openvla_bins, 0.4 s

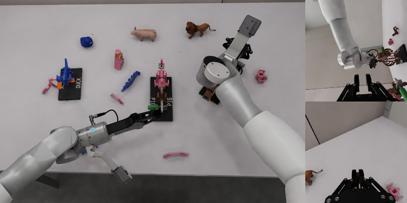R 289 -193 876, 52 -54 66, 82 52 -23, 5. L 14 34 733, 94 -33 1, 7 25 96, 15. Camera 848, -1 -41 -91

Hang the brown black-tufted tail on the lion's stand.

128 130 133 128 128 128 0 128 128 128 128 128 128 53
